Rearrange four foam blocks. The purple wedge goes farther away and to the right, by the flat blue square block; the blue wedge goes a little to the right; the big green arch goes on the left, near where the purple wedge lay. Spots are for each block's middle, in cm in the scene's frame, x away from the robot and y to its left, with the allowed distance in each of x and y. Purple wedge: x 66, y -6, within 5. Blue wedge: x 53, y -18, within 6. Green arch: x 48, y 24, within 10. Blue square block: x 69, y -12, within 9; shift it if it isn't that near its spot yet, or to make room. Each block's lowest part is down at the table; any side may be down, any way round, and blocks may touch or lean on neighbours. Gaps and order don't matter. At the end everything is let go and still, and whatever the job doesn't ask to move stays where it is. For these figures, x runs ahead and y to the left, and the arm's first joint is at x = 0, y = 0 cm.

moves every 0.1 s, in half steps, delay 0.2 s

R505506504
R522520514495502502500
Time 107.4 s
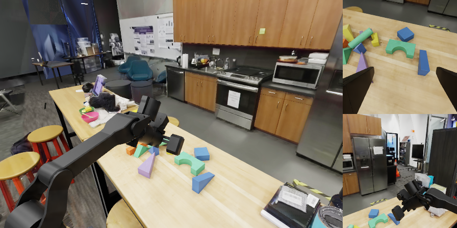C525 R493596393538567564586501448086

R544540525489506506500
R564562534483510510500
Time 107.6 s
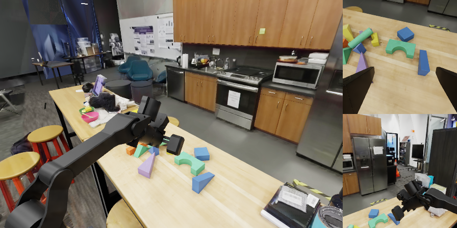C525 R494598394538568563585501448086

R577582538479512513500
R586598537478512515500
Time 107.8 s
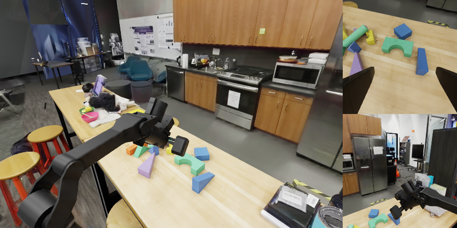C525 R500604397537572558584501445086

R590610530478512515500
R587618520478512515500
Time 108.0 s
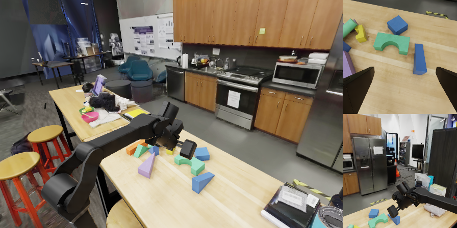C525 R511617401535580548580500440086

R578616512480512515500
R566606504484510513500
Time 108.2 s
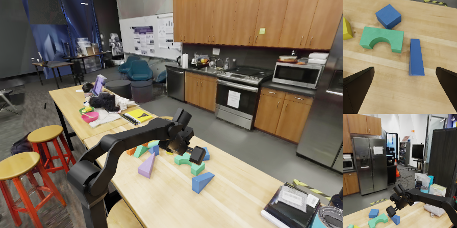C525 R519629403533585540578500437086

R548582499487508510500
R529550497493504506500
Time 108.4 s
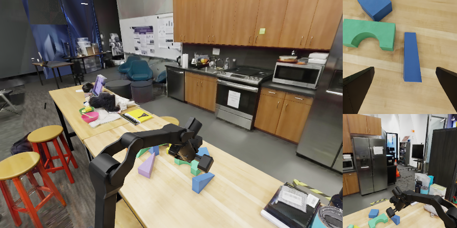C525 R524637403531588535576500435086

R512520498
R504502500
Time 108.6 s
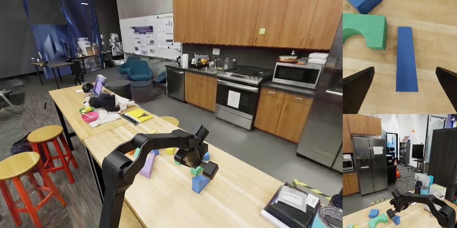C525 R528644403529590532575500433086

hold
hold
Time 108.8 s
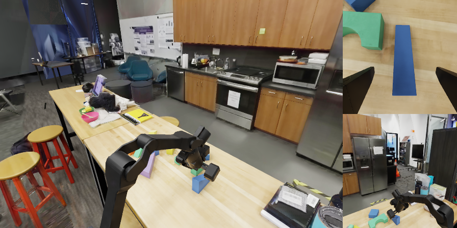C525 R528644402529590532575500433086

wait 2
R501512503500500500475
R503524503500500500475
R505530504500500500487
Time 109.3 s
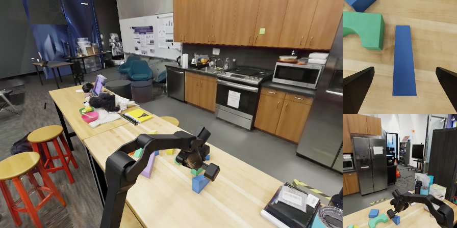C525 R528645403529590532575500433063

R504530506500500500508
R505528504
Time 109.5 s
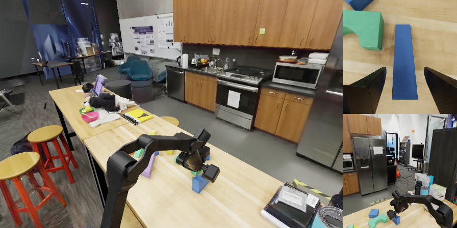C525 R529647403529590532575500433064

R503522503
R503522503
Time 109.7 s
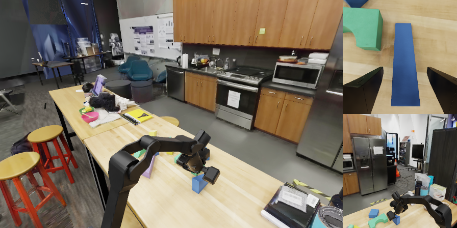C525 R529650404529590532575500434061

R503524503
R503526503
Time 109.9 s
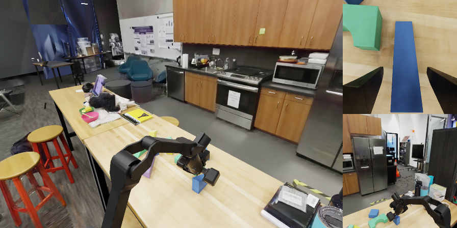C525 R529652404529590532575500434061

R503522503
R503518503
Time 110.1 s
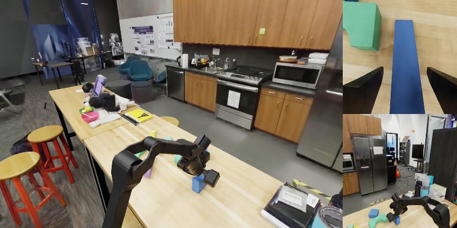C525 R530655404529590532575500434061

R501518503
R501516503
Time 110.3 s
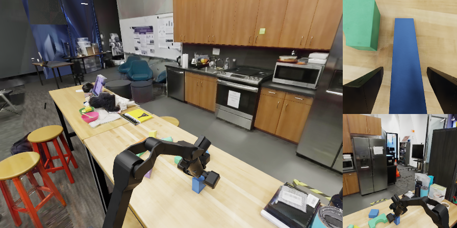C525 R530657405529590532575500434061

R501514503
R502512501
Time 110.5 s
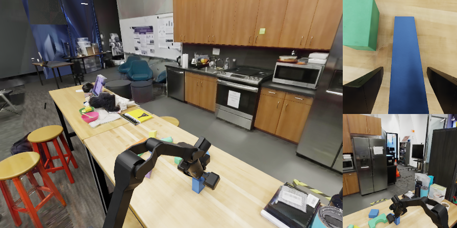C525 R530658405529590532575500434061

R500506500500502500460
R499500502500500500460
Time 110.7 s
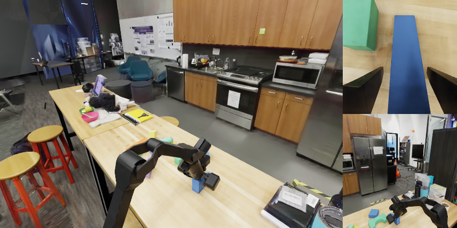C525 R530660405529590532575500434061

R500500500500500500460
R500500500500500500468
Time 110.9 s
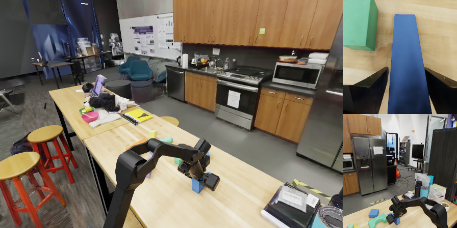C525 R530660405529590532575500434032

R500500500500500500468
R500500500500500500468
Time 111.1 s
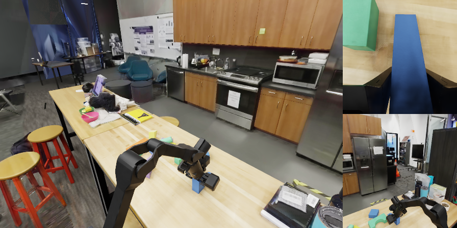C525 R530660405529590532575500434032

R495478496
R494456493
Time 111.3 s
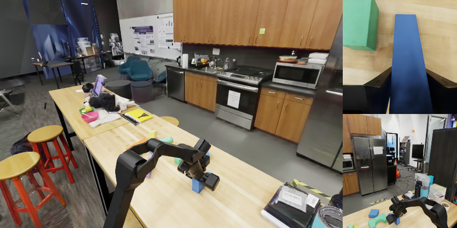C525 R530659405529590532575500434032

R495466496
R498486499
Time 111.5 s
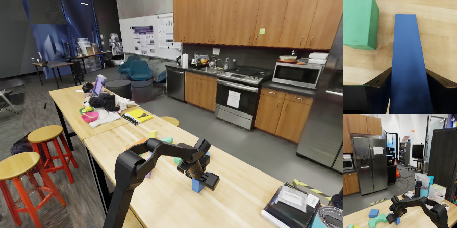C525 R529656405529590532575500434032

hold
hold
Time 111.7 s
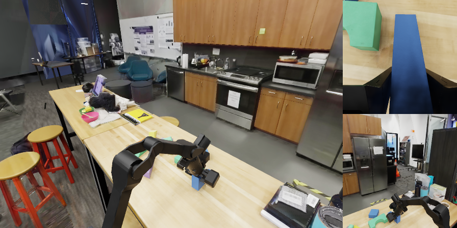C525 R529654404529590532575500434032

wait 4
R525502498500506500490
R583504490500518500490
R627508478500528500490
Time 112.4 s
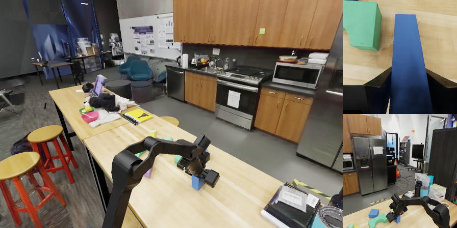C525 R533655404530590532573500432032

R611508474500526500490
R551504487500512500490
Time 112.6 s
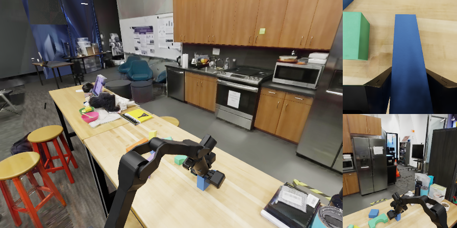C525 R546656402533590528566500424032

R509500499
hold
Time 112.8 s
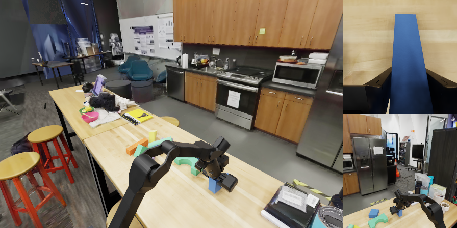C525 R550656400534590527563499422032

hold
hold
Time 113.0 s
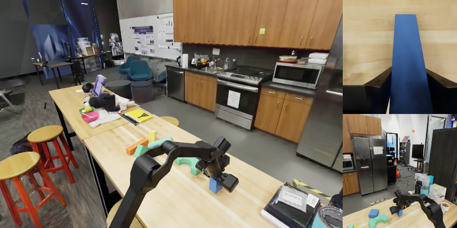C525 R549656401534590527563499422032

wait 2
R503510503
R507524505
R507524505
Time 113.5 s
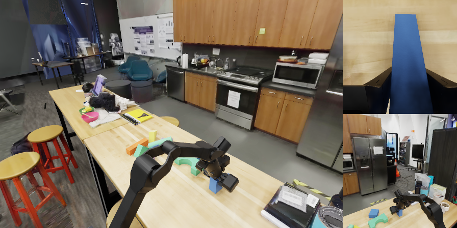C525 R550657401534590527563499422032

R503512503502500501521
R499502502502500501521
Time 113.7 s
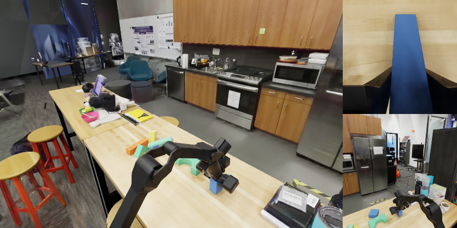C525 R550659401534590527563500422032

R498502499500500500520
hold
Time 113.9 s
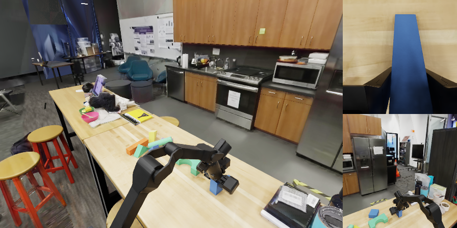C525 R550660402533590528563500422051

hold
hold
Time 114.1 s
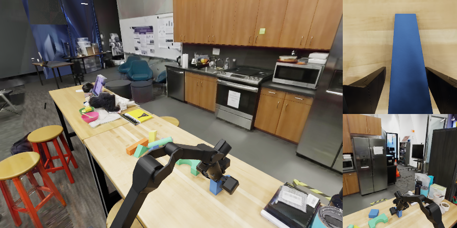C525 R550660401533590528563500422053

hold
R493468495
R489436491
R488416488
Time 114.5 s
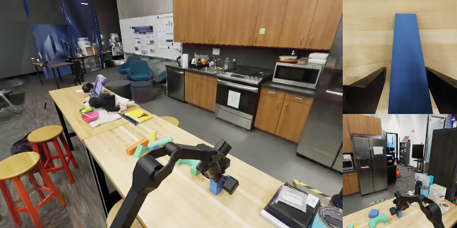C525 R550659401533590527563500422053

R486418487
R476440505500496500511
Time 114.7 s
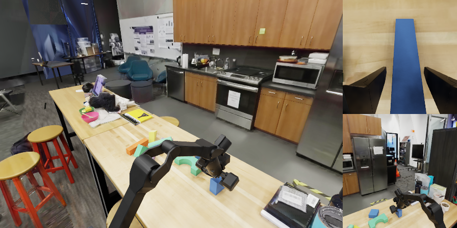C525 R549649400534590528563500422053

R467456521500492500511
R477478518500494500506
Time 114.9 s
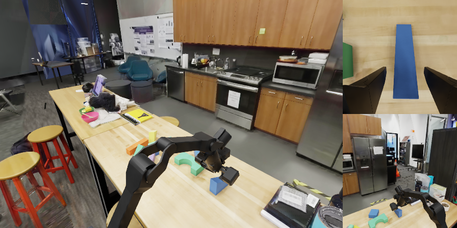C525 R547642400534590528564500423057

R494494504
R502502496
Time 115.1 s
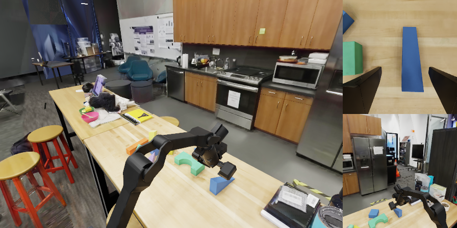C525 R544640403533590529566500425064

hold
hold
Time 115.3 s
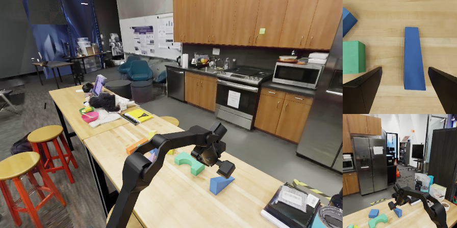C525 R544640402533590529566500425064

hold
hold
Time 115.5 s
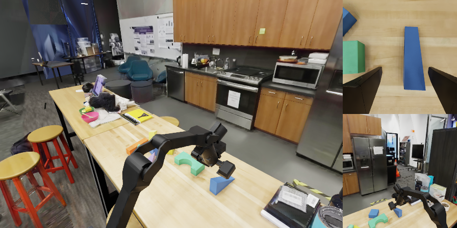C525 R544640402533590529566500425064

R478516530500492500500
R422550595500474500500
R371582638500460500500
R379574614500464500500
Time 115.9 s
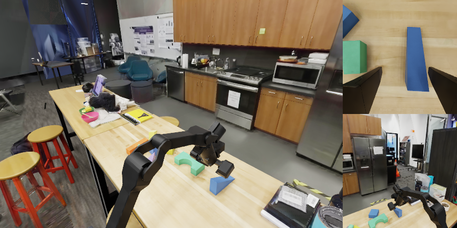C525 R535646414530590532574500432064

R441534551500484500500
R492506508
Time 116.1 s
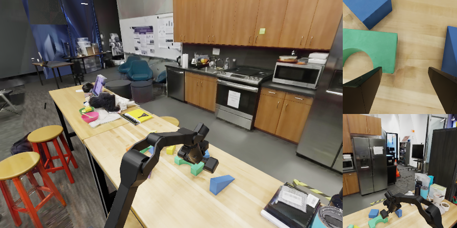C525 R524653423526590535581500441064

R503498497
hold
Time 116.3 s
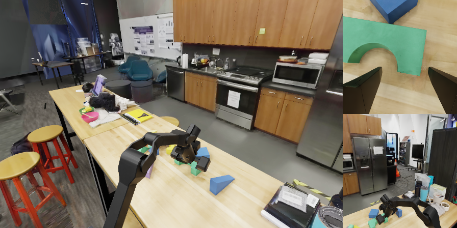C525 R523653424526590535581500441064

hold
hold
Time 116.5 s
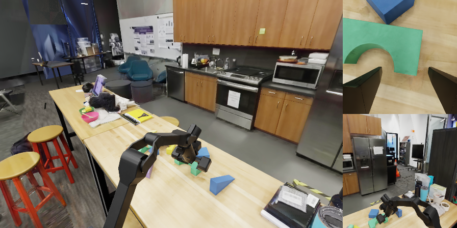C525 R523653424526590535581500441064

hold
R502514501
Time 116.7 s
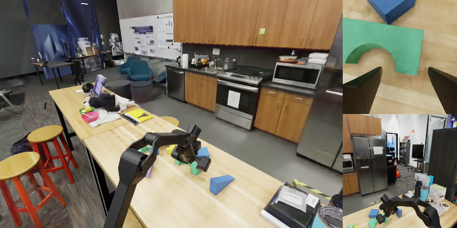C525 R523653424526590535581500442064

R505524504
R504530506
R505530504
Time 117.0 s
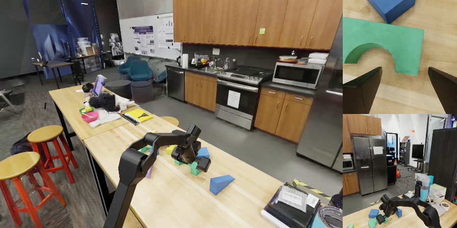C525 R523656424526590535581500441064

R505530504
R507530505
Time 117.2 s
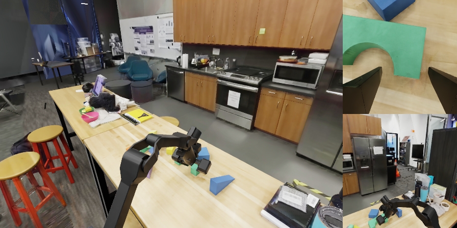C525 R524658425526590535581500441064

R505520504
R499510502498500499495
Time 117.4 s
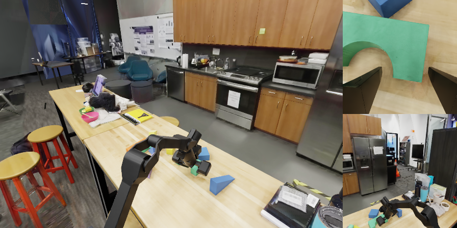C525 R524661425526590535581500441064

R499500502500500500495
R502498501500500500495
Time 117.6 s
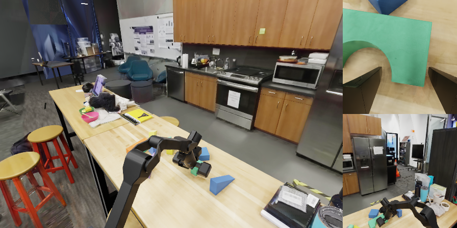C525 R524662425526590535581500441059

R502500501500500500495
R500502500500500500495
